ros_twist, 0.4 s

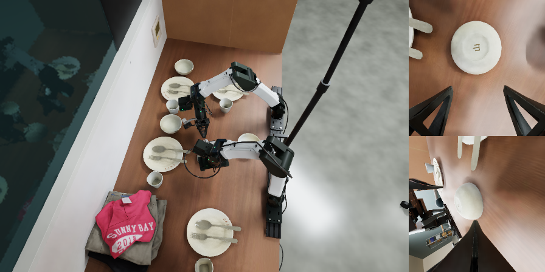R 375 -34 61, -27 72 -63, 24 -58 -77, 0. L 308 125 69, 10 -25 -96, -93 -37 0, 88. Camera 255 695 1252, 8 -52 -85, -99 -16 0

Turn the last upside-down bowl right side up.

right_twist: {linear: {x: 0.003, y: 0.001, z: 0.000}, angular: {x: 0.01, y: 0.00, z: 0.01}}
right_gripper: {position: 0.000}
left_twist: {linear: {x: 0.002, y: 0.000, z: 0.000}, angular: {x: -0.01, y: -0.01, z: 0.00}}
left_gripper: {position: 0.088}
